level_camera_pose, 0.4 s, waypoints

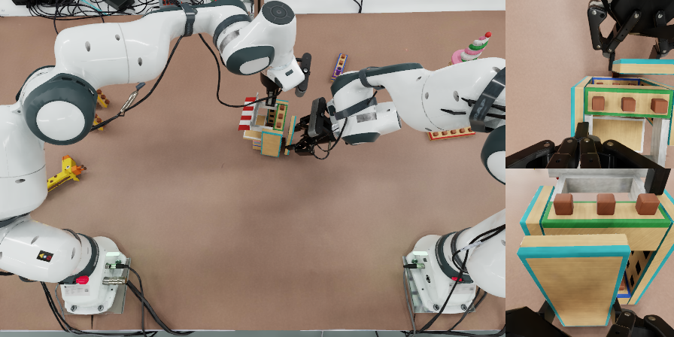R 113 969 469, -73 67 13, 19 1 98, 64. L 49 866 554, 1 100 2, -18 2 -98, 1. Camera 1038, -1 94 35, 100 1 0
R528742367427567513519501598064 L512717389501600502482502402001

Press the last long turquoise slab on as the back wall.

R526743368427567514520502598023 L511724387500600500481500402000
